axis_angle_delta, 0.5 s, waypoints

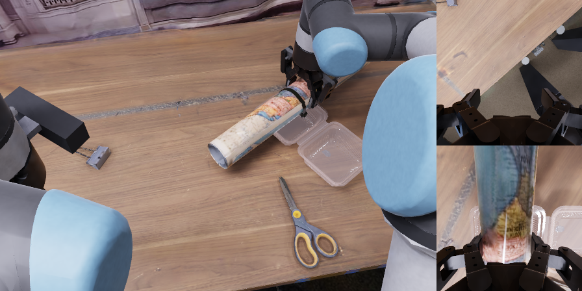R 662 -223 95, 0 0 -100, -87 -49 0, 57. L 331 246 316, -2 1 -100, -68 -73 0, 85. Camera 93 74 791, 55 -10 -83, -19 -98 0

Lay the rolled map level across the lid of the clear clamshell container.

right position: 0.0 0.0 -1.3; rotation: 0.09 0.96 -0.26 0.2; gripper: 1.7
left position: 0.0 0.0 0.0
